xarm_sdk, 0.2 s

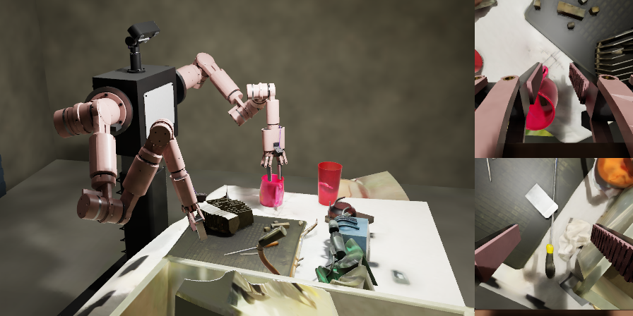R 391 -432 174, 29 3 -96, 64 -75 17, 81. L 455 118 155, 8 -9 -99, -71 -71 0, 35. Camera 940 -1614 885, -32 88 -34, 94 34 0
right.set_servo_cartesian([390.6, -432.1, 174.4, 169.9, -14.0, 42.7])
right.set_gripper_position(850)
left.set_servo_cartesian([455.4, 118.5, 154.5, 179.8, -7.0, -44.8])
left.set_gripper_position(361)

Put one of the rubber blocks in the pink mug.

right.set_servo_cartesian([390.6, -432.0, 174.4, 169.9, -14.0, 42.7])
left.set_servo_cartesian([468.8, 77.4, 119.4, 179.7, -14.4, -47.8])
left.set_gripper_position(377)
